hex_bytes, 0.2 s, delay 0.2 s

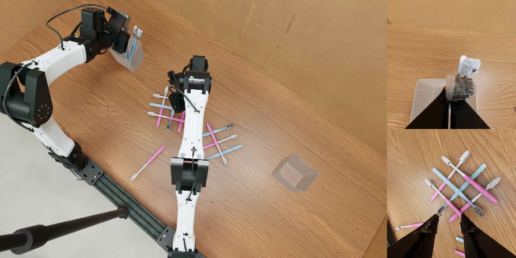R -50 835 313, -38 92 9, 83 30 47, 30. L -246 804 579, 40 67 62, 83 1 -55, 4. Camera 946, 1 97 26, 100 -1 0

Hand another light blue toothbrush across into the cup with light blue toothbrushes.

84B7A38897E87B3644B127FE8087FE7FC7EC7E7FFF
